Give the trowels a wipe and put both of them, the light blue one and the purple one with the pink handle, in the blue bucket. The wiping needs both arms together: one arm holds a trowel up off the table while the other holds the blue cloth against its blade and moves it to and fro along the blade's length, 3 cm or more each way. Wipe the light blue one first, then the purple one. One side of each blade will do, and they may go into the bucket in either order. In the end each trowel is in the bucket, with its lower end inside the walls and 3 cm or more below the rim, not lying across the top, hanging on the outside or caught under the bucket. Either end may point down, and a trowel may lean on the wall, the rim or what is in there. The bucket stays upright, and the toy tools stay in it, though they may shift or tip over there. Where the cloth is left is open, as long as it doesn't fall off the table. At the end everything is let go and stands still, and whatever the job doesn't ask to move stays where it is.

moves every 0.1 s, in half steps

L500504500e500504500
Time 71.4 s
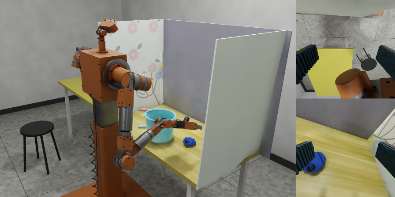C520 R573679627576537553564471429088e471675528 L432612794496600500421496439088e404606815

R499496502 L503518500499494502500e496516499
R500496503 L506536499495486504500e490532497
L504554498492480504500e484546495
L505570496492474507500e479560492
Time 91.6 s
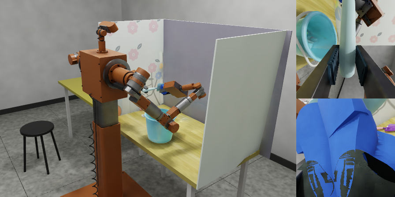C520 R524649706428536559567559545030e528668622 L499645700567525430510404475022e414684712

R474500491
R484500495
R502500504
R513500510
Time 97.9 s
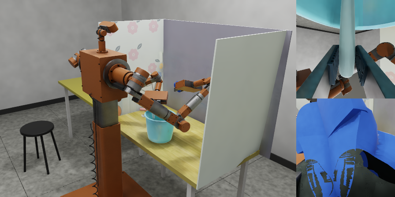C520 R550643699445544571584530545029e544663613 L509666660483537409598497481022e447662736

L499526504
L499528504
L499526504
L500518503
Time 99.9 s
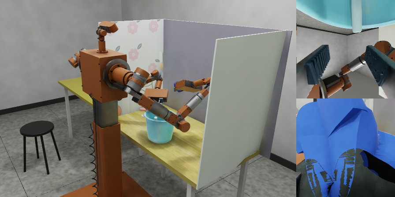C520 R550643699445544571584530545029e544663613 L509663665483537408598497481053e448661739

hold
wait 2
L504502505501500498500e500500500
L512508521506500489500e503496502
L519514544508502479500e505494504
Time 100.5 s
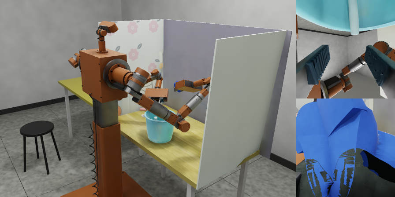C520 R550643699445544571584530545029e544663613 L511664669485540410598492480053e449660740

L525520563513504472500e506492505
L532524578518506466500e508488506
L531524593520508463500e510486507
L529524606522508464500e510486507
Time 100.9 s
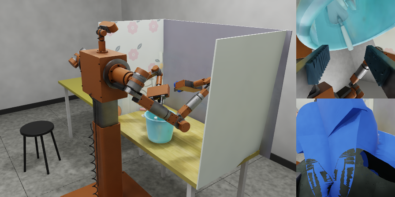C520 R550643699445544571584530545029e544663613 L517670688493556417591470472053e450658741

L523520609522510467500e510484507
L516518609523512469500e512484507
L507514605522514474500e511484506
L499512599520514480500e510486507
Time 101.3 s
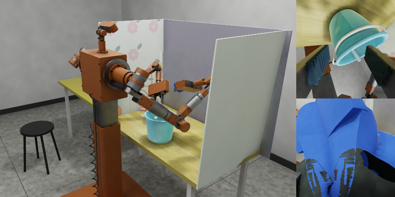C520 R550643699445544571584530545029e544663613 L519674712499570429580457457053e452655743

L496506586518512483500e508488506
L493504567512510487500e506490502
L491502548509508492500e504492501
L494502528505504496500e503496502
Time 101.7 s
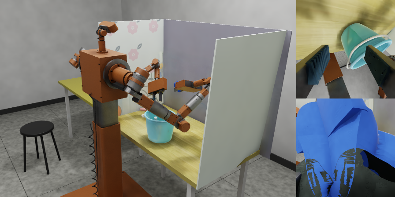C520 R550643699445544571584530545029e544663613 L518675725500576435573455448053e454653743

L500500510e502498501
hold
hold
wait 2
L502502501e500500500
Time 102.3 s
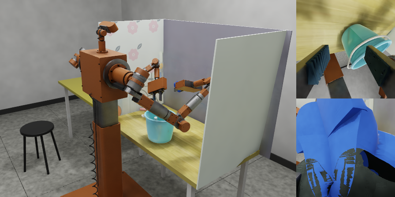C520 R550643699445544571584530545029e544663613 L518675726501577436572455447053e454652744

L502508507502502497500e500500500
L505516516506504495500e498502499
L509526524510506493500e500500500
L509532532512508491500e500500500
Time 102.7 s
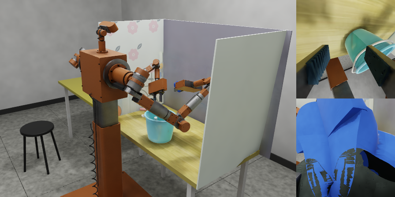C520 R550643699445544571584530545029e544663613 L519679730502580440568455442053e454652744

L507538538514512491500e500500500
L508544546520514490500e500500500
L505546554522516491500e500500500
L502548558522520491500e500500500
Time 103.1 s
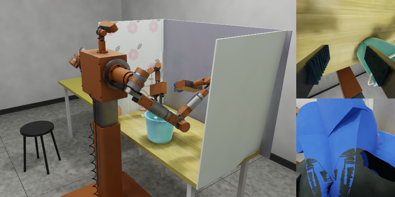C520 R550643699445544571584530545029e544663613 L520689741502588453557460428053e454652744

L498550563524524491500e498502499
L494548568525526493500e500500500
L490548570525528496500e500500500
L486546572527530497500e498502499
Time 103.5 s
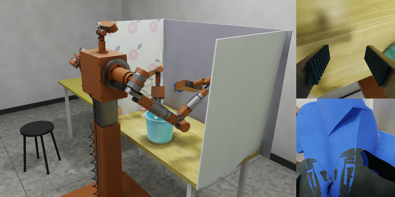C520 R550643699445544571584530545029e544663613 L519700757499596472538474411053e454652744

L482540574527532500500e500500500
L480534575525534503500e500500500
L478528571524534505500e500498500
L477524568522534507500e500500500
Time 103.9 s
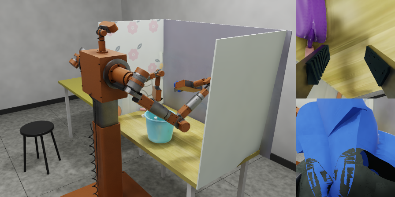C520 R550643699445544571584530545029e544663613 L514707773491599492513493401053e454652744

L478520563521534508500e500500500
L478516556517532510500e500500500
L480512550514528511500e502498501
L485506544513524510500e500498500
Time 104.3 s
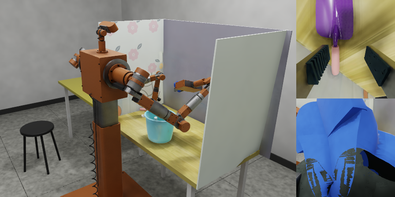C520 R550643699445544571584530545029e544663613 L510710785484598508490507401053e454652744

L488504533511518508500e500500500
L491502523508514506500e500500500
L495502514503508502500e500500500
L498502506e500500500
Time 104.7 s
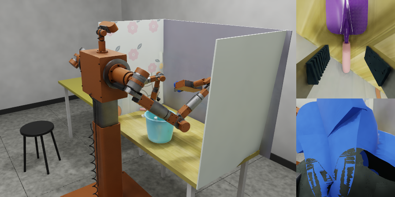C520 R550643699445544571584530545029e544663613 L508710790482597514481511402053e454652744

hold
hold
hold
hold
L497510500500500500491
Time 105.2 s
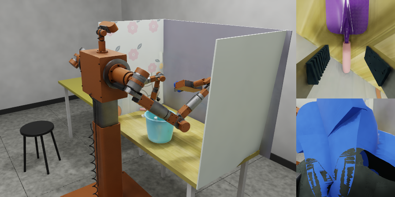C520 R550643699445544571584530545029e544663613 L509710790482597514481511402051e454652744

L495520504502500501491
L495524506
L494526505
L494524505
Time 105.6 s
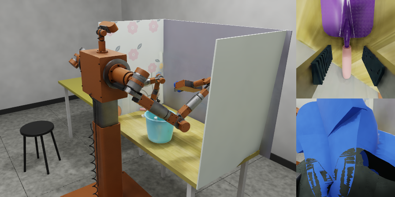C520 R550643699445544571584530545029e544663613 L508715791482597515481511403045e453653744

L494524505
L494524505
L494524505
L496514502499500502460
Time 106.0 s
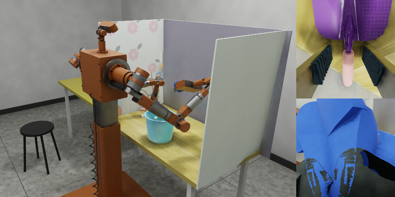C520 R550643699445544571584530545028e544663613 L507720792482597515481511403040e452655744

L498504499499500502460
L500498500500500500466
L499500502500498500478
L500500500500498500484
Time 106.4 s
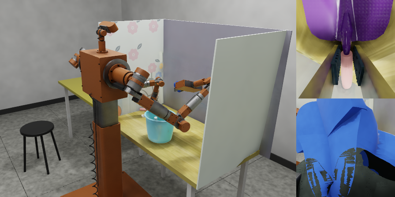C520 R550643699445544571584530545028e544663613 L506721791481597514481510402017e452655744

L502498501500500500484
L500500500500500500484
L507500490
L514498481
L515498479
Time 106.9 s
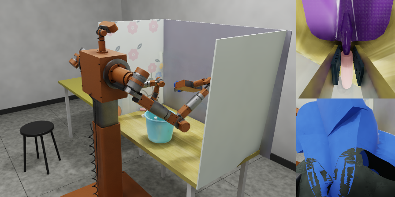C520 R550643699445544571584530545028e544663613 L507721790481597514482511402017e453654743

L517498478
L518498476
L517498478
L516498482
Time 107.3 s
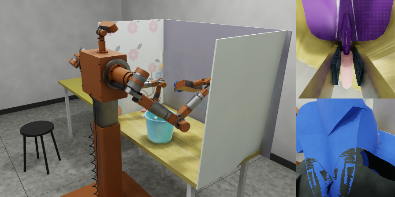C520 R550643699445544571584530545028e544663613 L511721785481597514482510402017e455652741

L517500480
L515500479
L517500478
L517500478
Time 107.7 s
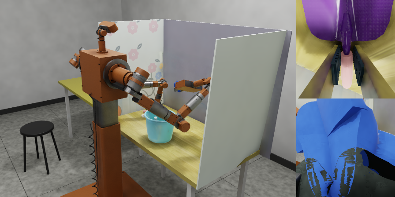C520 R550643699445544571584530545028e544663613 L514721780481597514482511402017e457650739

L517500478
L518502479e506490502
L516502482e505492506
L506500492502500501528
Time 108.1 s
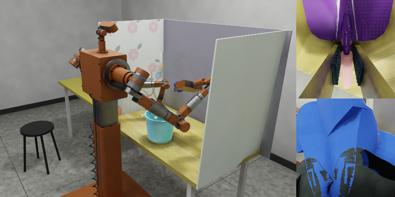C520 R550643699445544571584530545028e544663613 L518721776481597514481511402020e459648739

L501498498500500500528
L500498500500500500522
L500500500500500500509
hold
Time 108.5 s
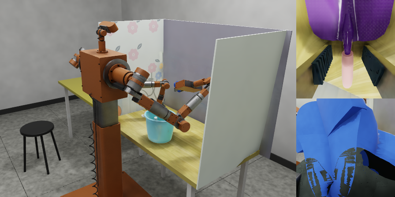C520 R550643699445544571584530545028e544663613 L518720776481597515482511402044e458648739

hold
hold
L489500502496500492500
L478502503492502484500
L472508504492502484500
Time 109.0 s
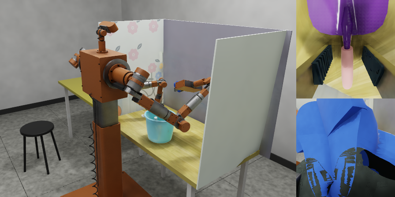C520 R550643699445544571584530545028e544663613 L516720776489599511481509402044e453655738

L483506502494500491500
L483504502494500491500
L476502505494500485500
L475504504492500484500
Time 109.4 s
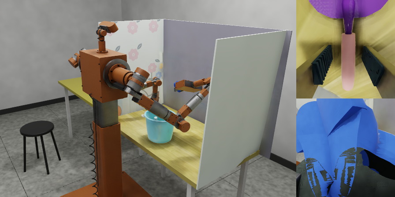C520 R550643699445544571584530545028e544663613 L512720777498600506481506402044e446662736

L482506501493500490500
L485502504494500491500e474522505
L482502504494500491500e471524506
L481502506496500489500
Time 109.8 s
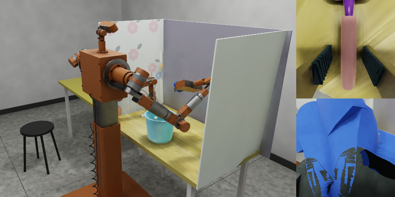C520 R550643699445544571584530545028e544663613 L509721778506600502481503402044e441667736

L483502502496502489500
L485502504496500492500
L490502503
L497502500498500499460
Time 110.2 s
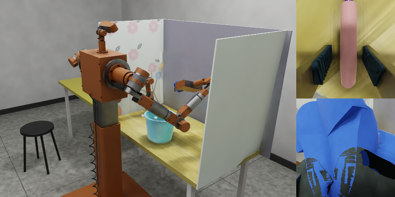C520 R550643699445544571584530545028e544663613 L506721778511599499481501402039e437670736

L500500500500500500460
L499500502500500500467
L500500500500500500478
L500500500500500500479
L500500500500500500479
L500488500
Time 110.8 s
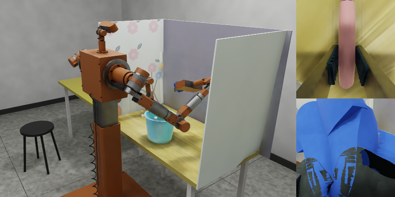C520 R550643699445544571584530545028e544663613 L506721778511599499481501402023e437670736

L500476500
L500472500
L500472500
L502482501
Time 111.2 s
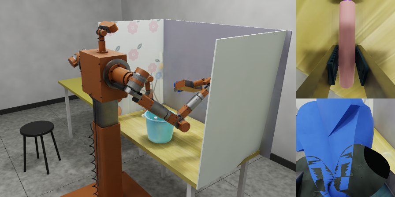C520 R550643699445544571584530545028e544663613 L505716778510599499482500402023e438670736

L502494501
hold
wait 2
L504498495498498499490e500500500
L511494478492494494490e500502497
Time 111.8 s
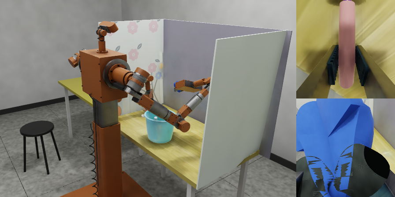C520 R550643699445544571584530545028e544663613 L506715777511599497483499401023e438669736

L518488459483488490490e498502493
L524480441475482487490e499504492
L530470425468478483490e497504490
L534458413460476483490e496504489
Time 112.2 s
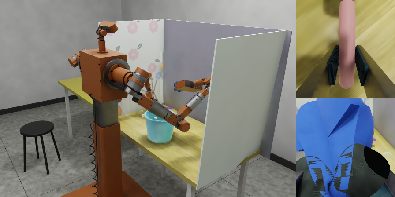C520 R550643699445544571584530545028e544663613 L512709763524595479496479402023e438670734

L532444407456476485490e497504488
L528430399454478485490e495506486
L522418397450480487490e495506484
L513408398448484489490e495506484
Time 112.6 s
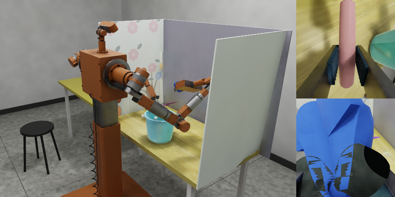C520 R550643699445544571584530545028e544663613 L518692740539578451507444417023e437671731

L503402402449488492490e495506484
L491398408451492496490e494506485
L480398416454496498490e494504485
L473406425457500501490e496504485
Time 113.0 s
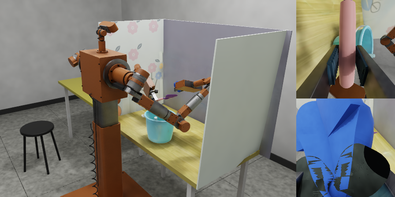C520 R550643699445544571584530545028e544663613 L515670720544554428509418444023e436672728

L468414439464502501490e495504486
L465426449470504503490e496504489
L468440459476504502490e497504490
L476458472484504501490e496502492
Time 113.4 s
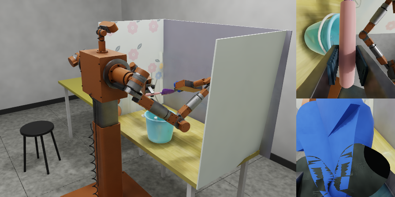C520 R550643699445544571584530545028e544663613 L508655710541538417509408462023e435673726

L485478484492502501490e498502496
L495492496e498500499
hold
hold
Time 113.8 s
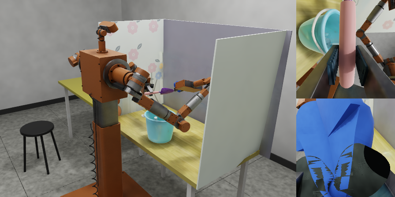C520 R550643699445544571584530545028e543664613 L507654708540537416510407464023e435673725

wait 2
R491534518501502506490e477518501
R472598551502506514490e433548500
R464612553501506516490e422552497
R476556522500502507490e460526497
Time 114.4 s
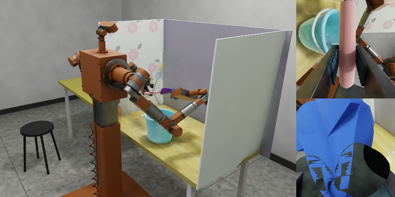C520 R544660707444540573583537543028e533670613 L507654708540537416510407464023e435673725

R492510504
hold
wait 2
R494498511
R492496521
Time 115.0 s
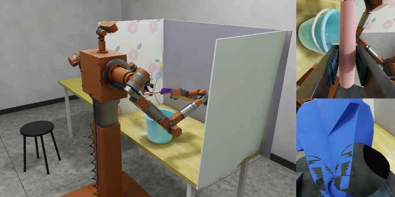C520 R544660708445540573583536543028e532671613 L507654708540537416510407464023e435673725

R489494524
R489494524
R489492524
R489494524
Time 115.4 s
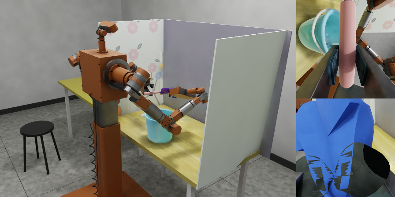C520 R542659714445540573583536543028e531670617 L507654709540536416510407465023e435673725

R483496510
R474498498
R471500496
R471500496
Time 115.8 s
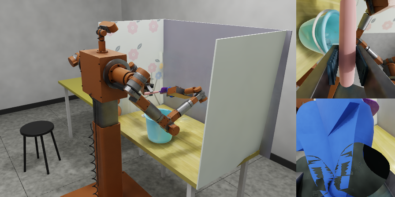C520 R537658714445540574583536542028e528671617 L507653709540536416510407465023e435673725

R472500494
R472500494
R471500496
R471500496
